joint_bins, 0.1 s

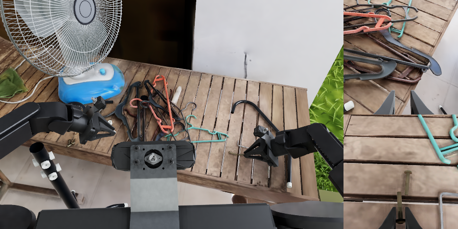R joints -32 47 39 -63 -19 67 -1, 425 -290 27, 21 74 -64, 97 -26 1, 9. L joints 53 -49 -67 84 59 -43 -28, 457 150 136, 18 -74 -65, -97 -24 0, 15. Camera -85 -15 802, 67 -3 -74, -5 -100 0

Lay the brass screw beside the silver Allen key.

128 127 128 129 131 128 125 0 128 128 128 128 128 128 128 41
